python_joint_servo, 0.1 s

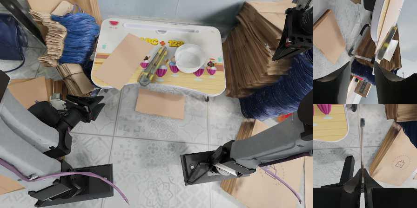R joints -31 103 105 -80 -3 -17, 288 -407 210, 20 -5 -98, -25 -97 0, 3. L joints 15 119 6 78 40 -70, 275 164 2, 77 -46 -44, 42 -15 90, 37. Camera 54 0 571, 31 -9 -95, -12 -99 5
right.servo_j([-0.550, 1.800, 1.826, -1.400, -0.053, -0.289])
right.gripper.move(0.003)
left.servo_j([0.265, 2.075, 0.098, 1.364, 0.707, -1.227])
left.gripper.move(0.037)

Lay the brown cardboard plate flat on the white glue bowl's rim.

right.gripper.move(0.000)
left.servo_j([0.155, 2.106, 0.120, 1.418, 0.619, -1.289])
left.gripper.move(0.036)
